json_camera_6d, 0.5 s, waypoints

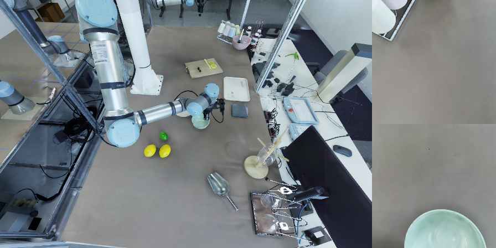R 132 -57 1111, -1 39 92, 1 92 -39, 39. L 161 -1169 1705, 10 60 79, -29 78 -55, 88. Camera 997, 1 -58 -81
{"right": {"position": [0.132, -0.057, 1.111], "rotation": [1.000, -0.004, 0.011, 0.008, 0.921, -0.389], "gripper": 0.039}, "left": {"position": [0.161, -1.169, 1.705], "rotation": [0.951, 0.175, -0.256, -0.293, 0.780, -0.553], "gripper": 0.088}}

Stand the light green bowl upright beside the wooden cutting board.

{"right": {"position": [0.110, 0.015, 1.122], "rotation": [1.000, -0.002, 0.011, 0.006, 0.921, -0.390], "gripper": 0.040}, "left": {"position": [0.161, -1.169, 1.705], "rotation": [0.951, 0.175, -0.256, -0.293, 0.780, -0.553], "gripper": 0.088}}
